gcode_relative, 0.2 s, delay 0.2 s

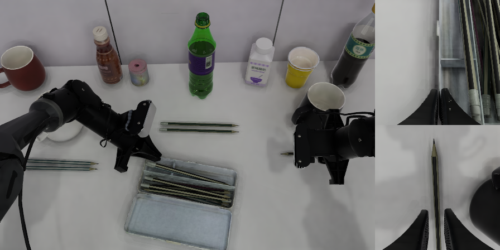R 367 -271 55, 38 4 -92, 92 -2 38, 13. L 372 81 28, -15 -65 -75, -98 20 2, 2. Camera 5 1 713, 55 1 -84, 0 -100 -1

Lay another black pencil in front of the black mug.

T1 G91 G1 X-3.6 Y28.6 Z2.2 A1.9 B1.8 C-0.8 S12.1
T2 G91 G1 X0.0 Y0.0 Z0.0 A0.0 B0.0 C0.0 S0.0
